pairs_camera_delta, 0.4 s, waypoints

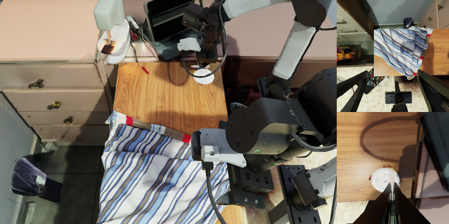R 121 -171 1021, -12 53 84, 3 -85 53, 7. L 93 113 514, -47 49 73, -1 -84 55, 98. Camera 797, 0 -56 -83

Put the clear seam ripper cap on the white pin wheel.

R: position x=+12 y=+18 z=+16 rotation rx=-1.9 ry=-1.2 rz=-0.9 grip=-7 | L: position x=+0 y=+0 z=+0 rotation rx=+0.0 ry=+0.0 rz=+0.1
